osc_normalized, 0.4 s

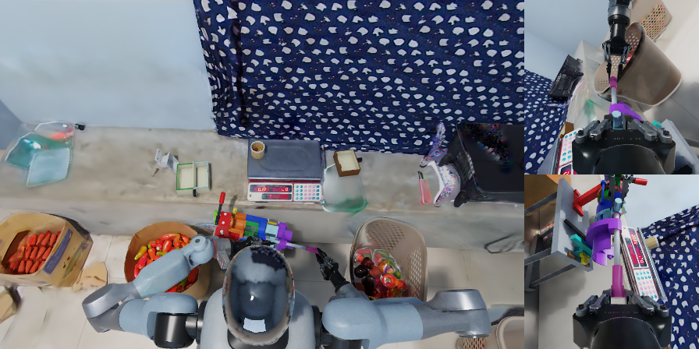R 330 -227 43, 85 44 -30, 42 -20 89, 24. L 335 -36 88, 22 -90 -37, -51 21 -83, 18. Camera -88 -12 1334, 52 2 -85, 4 -100 0

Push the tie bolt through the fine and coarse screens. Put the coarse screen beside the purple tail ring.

[0.011, 0.070, 0.011, 0.000, 0.000, 0.000, 1.00, 0.000, 0.000, 0.000, 0.000, 0.000, 0.000, 0.66]
